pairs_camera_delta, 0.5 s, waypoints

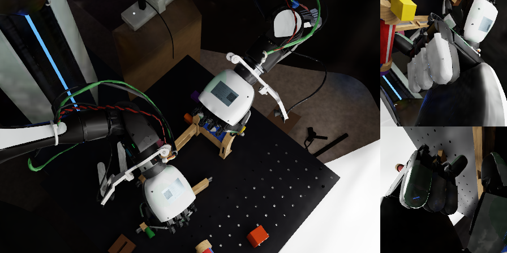R -55 182 867, 22 34 91, -58 -70 40, 21, tips 38 95 69, 39 49 74, 24 75 5, 40 72 -8, 55 70 -19. L 64 -25 879, -26 18 95, -68 66 -31, 16, tips 18 -93 80, 18 -50 81, 14 -73 18, 31 -73 7, 48 -74 -3. Camera 913, 0 -41 -91

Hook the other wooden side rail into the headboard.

R: position x=+2 y=+6 z=+20 rotation rx=-0.1 ry=+0.2 rz=+0.0 grip=+6 thumb thumb_x=+0 thumb_y=-1 thumb_z=+0 index index_x=+0 index_y=+1 index_z=+0 middle middle_x=+0 middle_y=+0 middle_z=+0 | L: position x=-1 y=+1 z=+3 rotation rx=+1.1 ry=+1.0 rz=+0.4 grip=-16 thumb thumb_x=+0 thumb_y=+0 thumb_z=+0 middle middle_x=+0 middle_y=+0 middle_z=+0 ring ring_x=+0 ring_y=+0 ring_z=+0
